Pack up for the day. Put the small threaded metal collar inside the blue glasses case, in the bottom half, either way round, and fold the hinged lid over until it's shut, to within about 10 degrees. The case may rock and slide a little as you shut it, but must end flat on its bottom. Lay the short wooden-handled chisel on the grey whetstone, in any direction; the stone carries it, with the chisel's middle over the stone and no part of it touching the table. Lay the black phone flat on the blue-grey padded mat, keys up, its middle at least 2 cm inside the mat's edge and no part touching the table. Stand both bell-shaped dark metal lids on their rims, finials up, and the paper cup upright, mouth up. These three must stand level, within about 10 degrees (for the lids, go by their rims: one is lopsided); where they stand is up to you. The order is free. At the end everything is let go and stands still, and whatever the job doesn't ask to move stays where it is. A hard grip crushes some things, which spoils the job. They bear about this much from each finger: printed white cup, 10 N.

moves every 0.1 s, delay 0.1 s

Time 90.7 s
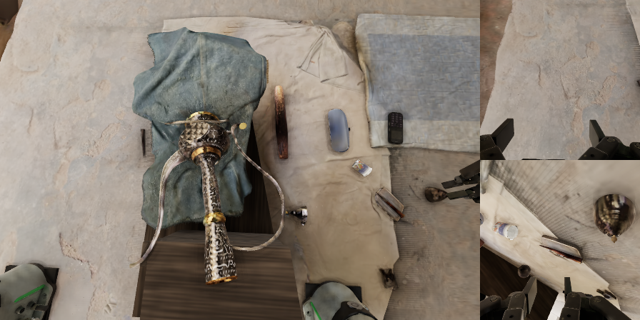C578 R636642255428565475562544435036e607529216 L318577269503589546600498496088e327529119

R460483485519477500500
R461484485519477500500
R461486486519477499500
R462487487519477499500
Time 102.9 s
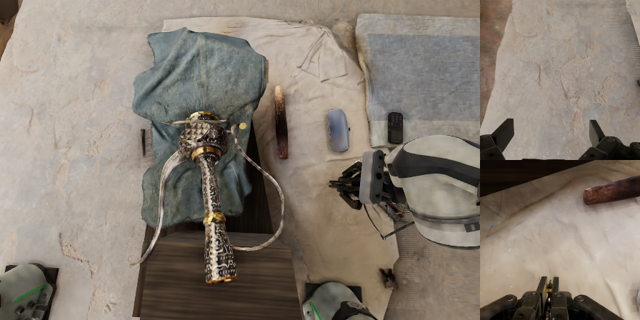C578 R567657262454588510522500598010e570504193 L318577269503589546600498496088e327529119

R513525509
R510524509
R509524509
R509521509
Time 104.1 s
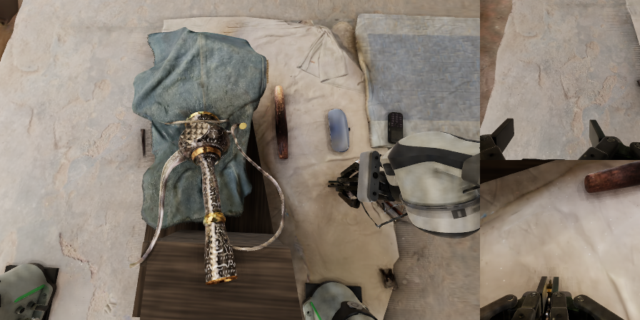C578 R569663263453588509521501598010e572506201 L318577269503589546600498496088e327529119

R507515506501500498540
R504513502500500499540
R501510500499500500530
R500505499499500500516
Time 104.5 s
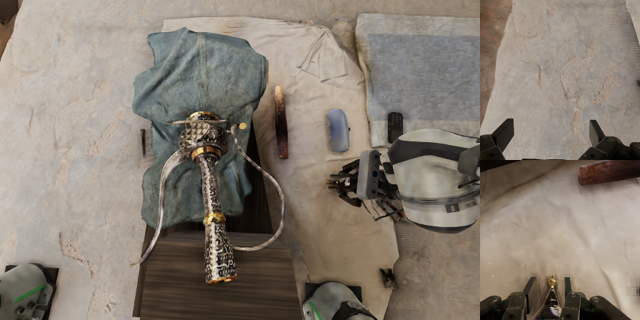C578 R570666264454588510521500598049e572508204 L318577269503589546600498496088e327529119

hold
R499498499
R499496499
R499496499
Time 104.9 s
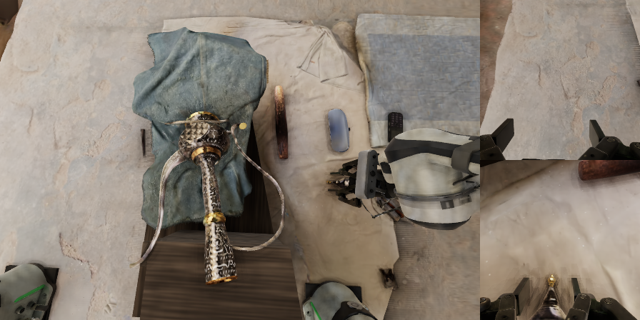C578 R570667265454588510521500598052e573509206 L318577269503589546600498496088e327529119

R499496499
R499496499
R499496499
R499496499
R499496498
R500497498
R499498497
R499499496
R499500496
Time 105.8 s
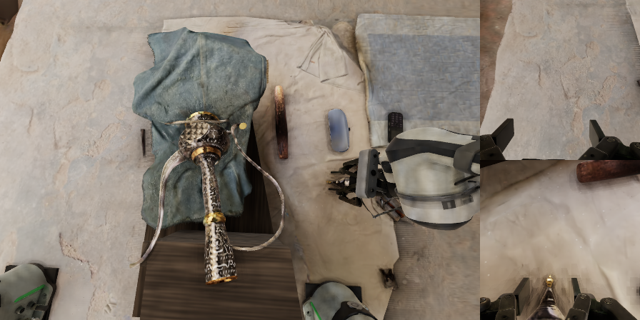C578 R570667265454588510521499598052e573508205 L318577269503589546600498496088e327529119

R499500497
hold
hold
hold
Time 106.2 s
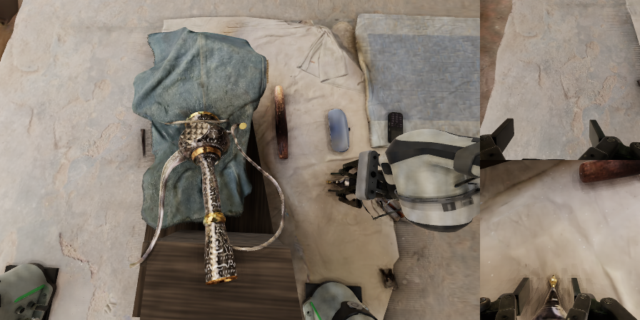C578 R570667264454588510521500598052e572508204 L318577269503589546600498496088e327529119

hold
R505485499
R510471498
R512449497499499497484
R510432496499499494484
R503421496499500490485
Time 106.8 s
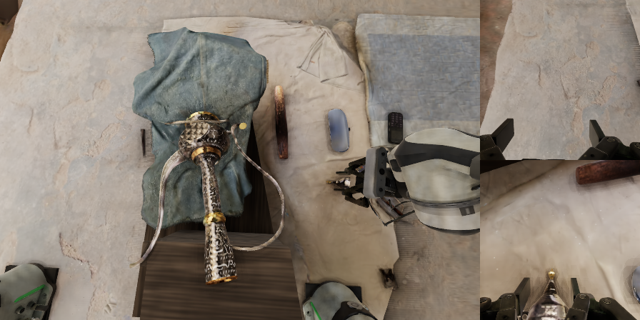C578 R574658265457590508521501598036e571505194 L318577269503589546600498496088e327529119

R497417495498500487500
R494417494498500484500
R495420494497499482500
R498432495496499478500
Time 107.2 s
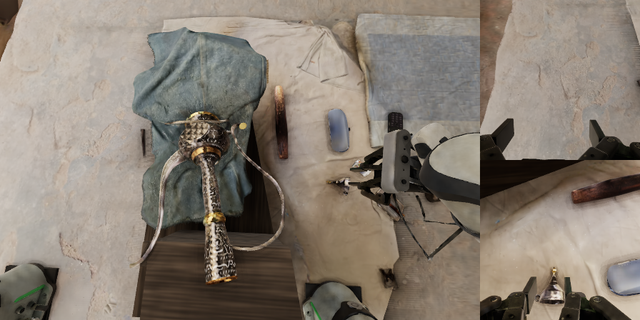C578 R571632265469595506521501598036e566501170 L318577269503589546600498496088e327529119

R502444496495500475500
R504475499494500473500
R505501503494500473500
R506527505493500476500
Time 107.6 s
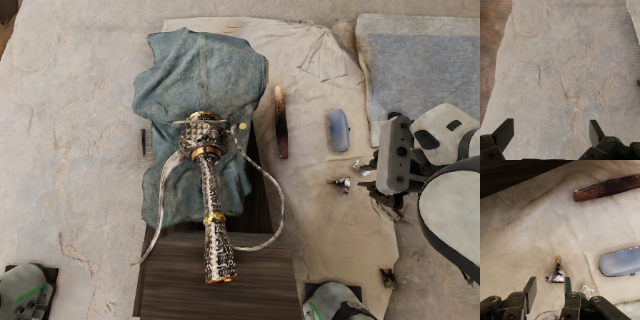C578 R569619263493600503522498598036e559502155 L318577269503589546600498496088e327529119

R507543506494500480500
R507553508494500484500
R507544509495499489500
R505544510495499491500
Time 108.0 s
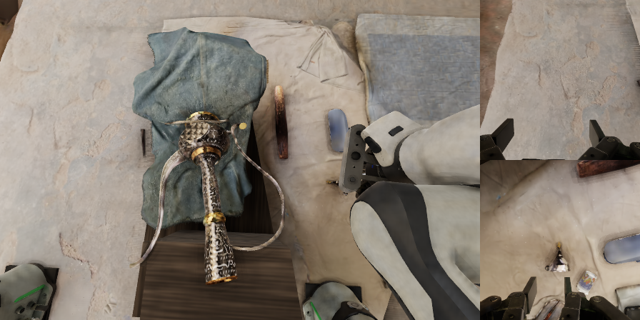C578 R569630262512599499522498597036e556502161 L318577269503589546600498496088e327529119

R504541512496499491500
R502540512497499491500
R500538512497498493500
R499528511497498496500
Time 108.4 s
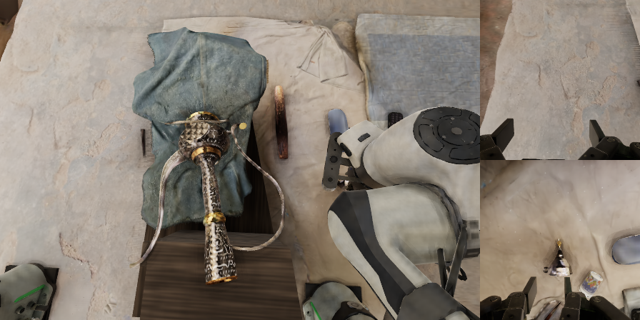C578 R570640262521598496523499597036e557501172 L318577269503589546600498496088e327529119

R499524512498498497500
R499520514498499497500
R499518515499499497500
R497518515
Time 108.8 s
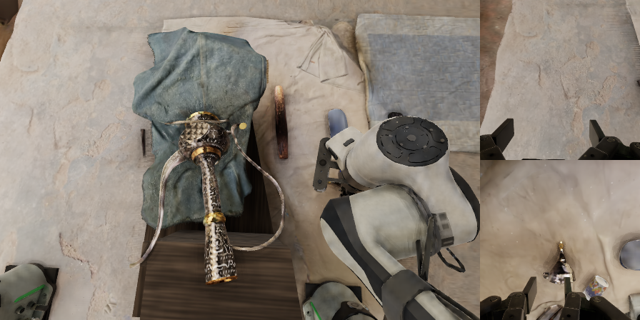C578 R570646261525597495523499597036e558501178 L318577269503589546600498496088e327529119

R497517515499498498500
R497517515
R497517515498498499500
R497517515498498499500
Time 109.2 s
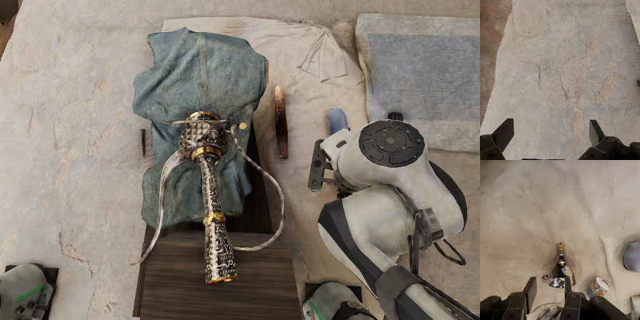C578 R570649261528596495522499597036e559501182 L318577269503589546600498496088e327529119

R497514515
R497512514
R497509514
R497507514
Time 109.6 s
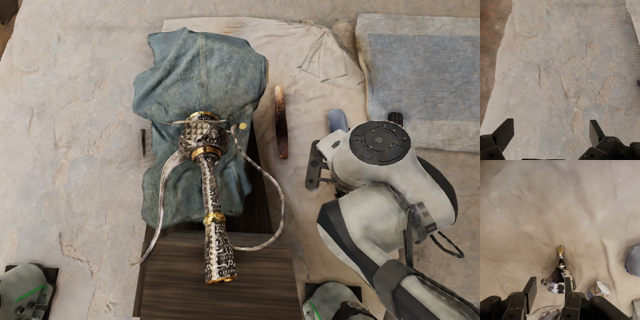C578 R570651262529595494522500597036e561502185 L318577269503589546600498496088e327529119

R498506513
R498506513
R498507511
R497507507
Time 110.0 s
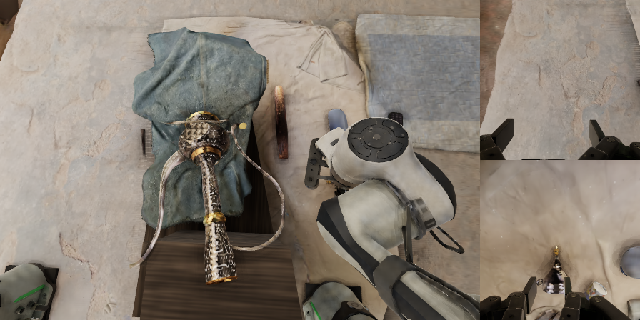C578 R570651264530595495521499598036e561502187 L318577269503589546600498496088e327529119

R498506503
R499503500
hold
R501497498
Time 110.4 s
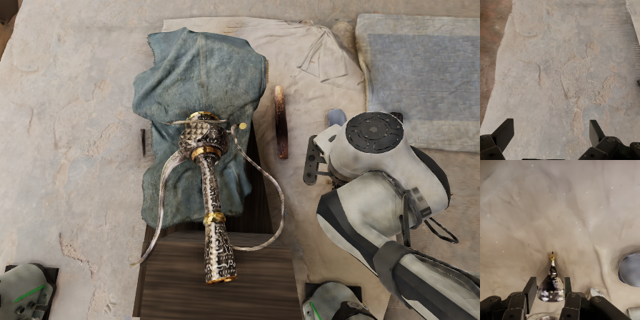C578 R569653265528596493521501598036e563503191 L318577269503589546600498496088e327529119

R501496498
R501496499
R501496498
R501496498
R502496498
R501496498
R501497498
R501498497
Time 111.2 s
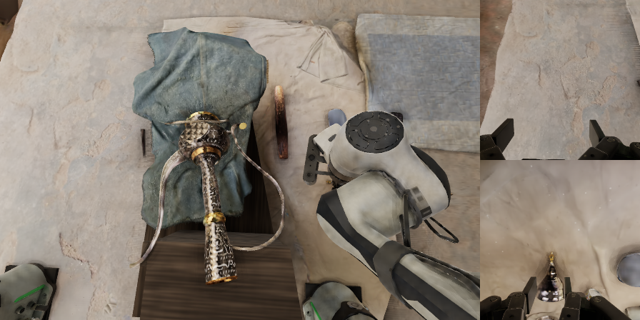C578 R569652266528596494521500598036e563503191 L318577269503589546600498496088e327529119

R500500496
R500501496
R500501497
hold
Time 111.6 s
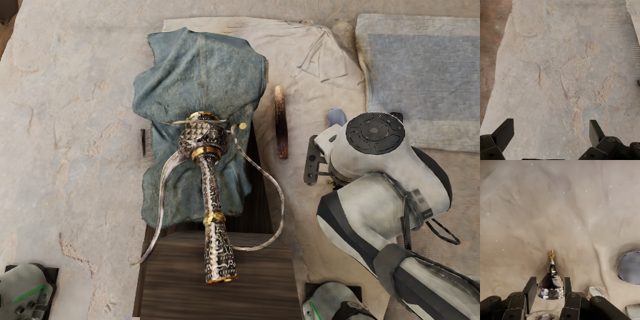C578 R570652265529596494521500598036e562503190 L318577269503589546600498496088e327529119

hold
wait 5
R500511500499503496500
R500522500499505492500
R500534500498504493500
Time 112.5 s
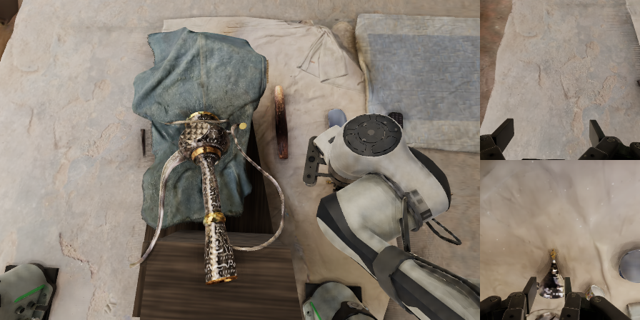C578 R571653264534594494523498597036e563503192 L318577269503589546600498496088e327529119

R497544502497503497500
R496544505496502501500
R498541507496502502500
R499534509497501503500
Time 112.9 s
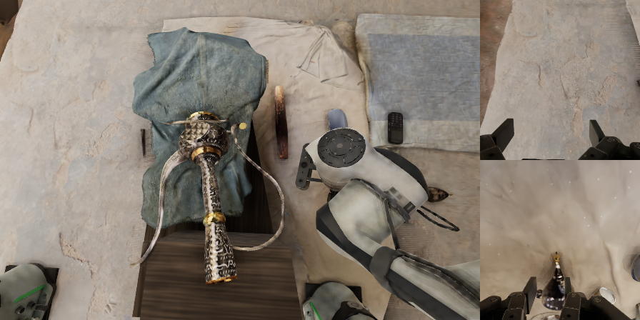C578 R572662262538592492525498597036e567506200 L318577269503589546600498496088e327529119

R499527509498501503500
R497520508
R496515508
R496512508
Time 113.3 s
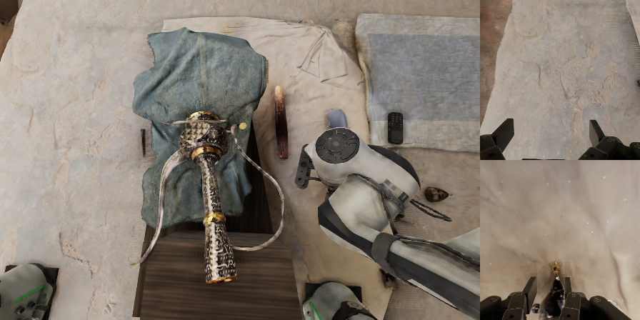C578 R572665262538592490526500597036e569508205 L318577269503589546600498496088e327529119

R496511508
R496511508
R496511507
R496510506500500502468
